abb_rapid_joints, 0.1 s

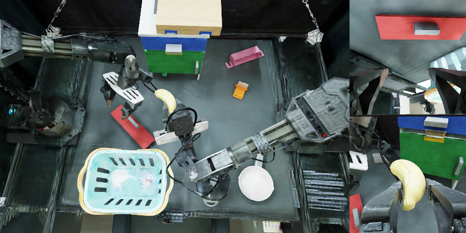R joints 25 29 -3 -79 92 116, 2 26 202, 93 32 -17, 33 -94 3, 30. L joints 17 3 24 -18 87 -27, 8 216 120, -41 30 -86, -66 -75 5, 63. Camera -244 3 777, 34 2 -94, 3 -100 -1
T_ROB_R: MoveAbsJ [25.1,29.0,-2.8,-78.6,91.6,116.1], vmax, fine, tool0;
T_ROB_R: g_MoveTo 30.2;
T_ROB_L: MoveAbsJ [17.2,3.1,24.1,-17.7,86.5,-26.9], vmax, fine, tool0;
T_ROB_L: g_MoveTo 63.0;

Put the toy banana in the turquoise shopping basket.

T_ROB_R: MoveAbsJ [29.1,29.0,-5.2,-80.2,89.2,114.8], vmax, fine, tool0;
T_ROB_R: g_MoveTo 0.0;
T_ROB_L: g_MoveTo 63.7;
